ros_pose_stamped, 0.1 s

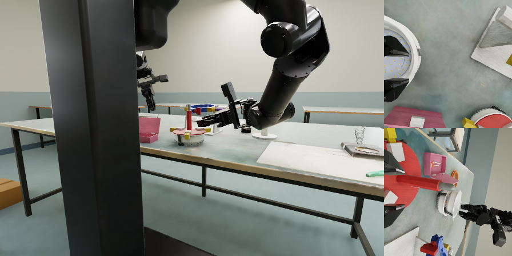R 259 -105 93, 9 97 -24, 98 -4 17, 43. L 365 258 130, -9 -32 -94, -89 -40 23, 32. Camera -479 -451 212, 87 47 -18, 47 -88 0
right_pose: {position: {x: 0.2587, y: -0.1054, z: 0.0933}, orientation: {x: -0.533, y: -0.581, z: -0.488, w: 0.374}}
right_gripper: {position: 0.0433}
left_pose: {position: {x: 0.3651, y: 0.2576, z: 0.1300}, orientation: {x: 0.836, y: -0.521, z: 0.046, w: 0.165}}
left_gripper: {position: 0.0325}

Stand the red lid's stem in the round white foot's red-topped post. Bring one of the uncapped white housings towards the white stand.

right_pose: {position: {x: 0.2487, y: -0.1034, z: 0.0902}, orientation: {x: -0.544, y: -0.535, z: -0.514, w: 0.392}}
right_gripper: {position: 0.0441}
left_pose: {position: {x: 0.3822, y: 0.2789, z: 0.1320}, orientation: {x: 0.845, y: -0.512, z: 0.024, w: 0.150}}
left_gripper: {position: 0.0317}
